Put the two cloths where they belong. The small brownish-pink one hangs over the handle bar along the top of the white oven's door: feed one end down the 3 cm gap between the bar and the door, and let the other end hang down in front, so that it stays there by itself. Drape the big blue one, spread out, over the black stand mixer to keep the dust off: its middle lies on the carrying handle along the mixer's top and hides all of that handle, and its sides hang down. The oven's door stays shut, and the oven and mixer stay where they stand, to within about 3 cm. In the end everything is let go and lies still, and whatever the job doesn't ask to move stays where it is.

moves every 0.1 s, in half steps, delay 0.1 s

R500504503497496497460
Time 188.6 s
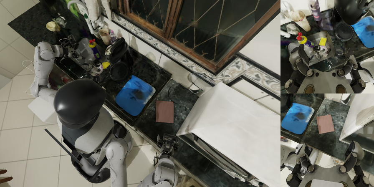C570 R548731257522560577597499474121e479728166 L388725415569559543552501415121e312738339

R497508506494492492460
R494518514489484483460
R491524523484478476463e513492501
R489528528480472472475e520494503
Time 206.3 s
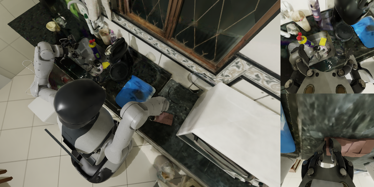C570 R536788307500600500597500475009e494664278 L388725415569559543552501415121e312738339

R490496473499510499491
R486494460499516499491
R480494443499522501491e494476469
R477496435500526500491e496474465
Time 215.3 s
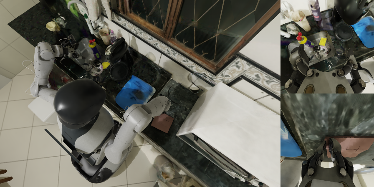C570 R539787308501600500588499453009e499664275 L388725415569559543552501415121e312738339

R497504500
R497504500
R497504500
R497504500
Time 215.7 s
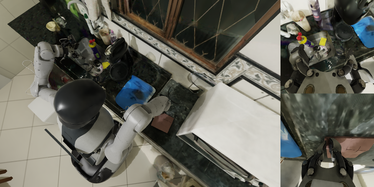C570 R539787308501600500588499453009e499664275 L388725415569559543552501415121e312738339

hold
hold
hold
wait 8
R500500500499500501540
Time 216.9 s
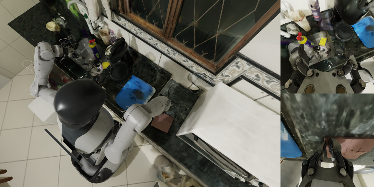C570 R539787308501600500588499453009e499664275 L388725415569559543552501415121e312738339

R500500500499500501540
R501500499500500500540
R500500497500500500521
R500500497500500500508
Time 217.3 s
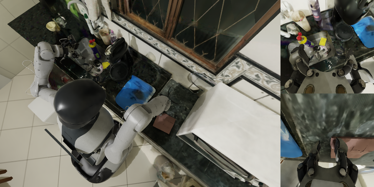C570 R539787309500600500588500453053e499665275 L388725415569559543552501415121e312738339

hold
hold
hold
hold
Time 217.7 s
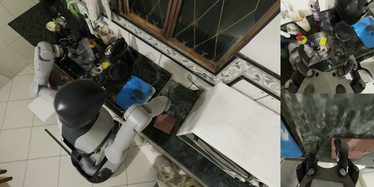C570 R539787309500600500588500453054e499665275 L388725415569559543552501415121e312738339

hold
hold
R500492497
R500484497
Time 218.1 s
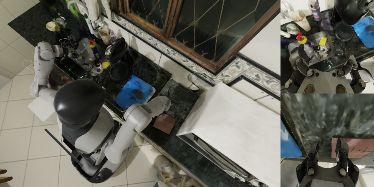C570 R539787308500600499588500453054e499664275 L388725415569559543552501415121e312738339

R500468494500496500500
R503458492500490500500
R504460482501476499500
R504468473501464499500
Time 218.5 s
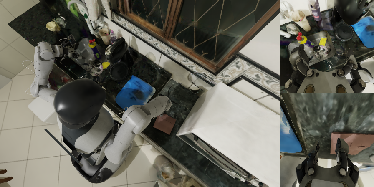C570 R539781305500600499592500462054e497661272 L388725415569559543552501415121e312738339

R503480466503456500500
R504486465503452500500
R503488460500450500500
R503488463501448499500
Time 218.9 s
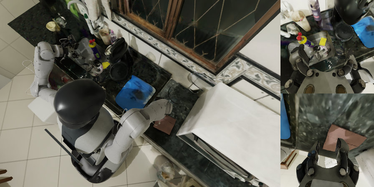C570 R539778297500600499600500497054e496657266 L388725415569559543552501415121e312738339

R503490463503448500500
R503490463501450501500
R503488463501450501500
R501488465504448501500e531490418
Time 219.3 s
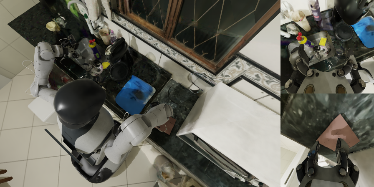C570 R540776288501600498594500535054e499655256 L388725415569559543552501415121e312738339

R500490466504448501500e534496410
R499490470506450503500
R499488470504450501500
R500488469504448501500
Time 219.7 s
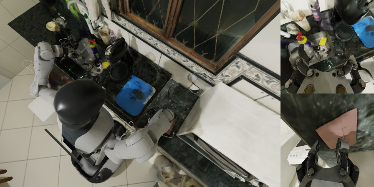C570 R541775280501600498573500568054e504655240 L388725415569559543552501415121e312738339

R500490472504452501500
R500492475504458501500
R499492484504470501500
R499494493504482501500e492496486
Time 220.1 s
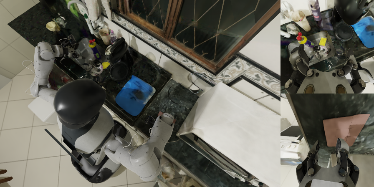C570 R542773274501600499549500587054e508657227 L388725415569559543552501415121e312738339

R501496499503492500500e486490508
R504496496
hold
hold
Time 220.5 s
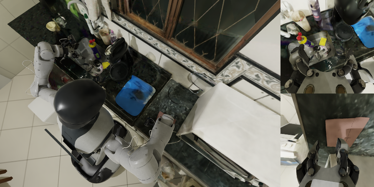C570 R541773273500600500546500589054e507657226 L388725415569559543552501415121e312738339

R504498501
R504498501
R503498503
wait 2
R511512497
R520528492500498500500
R523552486
R521568484e535522533
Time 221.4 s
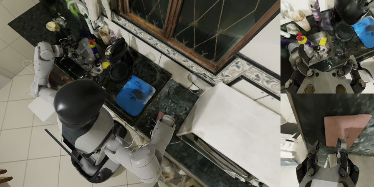C570 R545778273501600501545499589054e510659227 L388725415569559543552501415121e312738339

R510560487e527516538
R501546487
R499526496
R499516499
